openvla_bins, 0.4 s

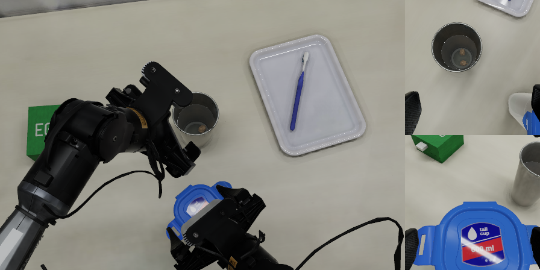R -7 128 729, -50 -33 80, 76 -62 22, 98. L -53 -8 705, 31 -1 95, 70 68 -22, 99. Camera 914, 0 -31 -95

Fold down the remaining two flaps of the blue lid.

130 131 134 129 128 128 255 128 128 128 128 128 128 255
